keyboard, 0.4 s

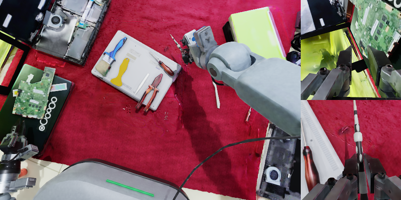R 136 653 278, -21 86 46, 85 -8 52, 11. L -502 637 -16, -14 37 92, 5 93 -37, 21. Camera 758, 0 99 11, 100 0 0

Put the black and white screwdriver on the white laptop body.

R> a53 f6 s6 q5 x11
